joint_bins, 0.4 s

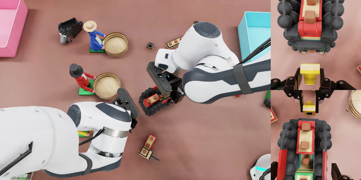R joints -5 17 56 -137 3 151 -74, 290 -87 123, -14 23 -96, 85 52 1, 88. L joints -100 27 24 -127 -150 179 128, 215 33 50, 26 -44 -86, -86 -52 1, 31. Camera -4 -1 896, 36 3 -93, 3 -100 -2

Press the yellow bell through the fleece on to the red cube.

130 128 126 128 129 128 127 255 128 128 128 128 128 128 128 0
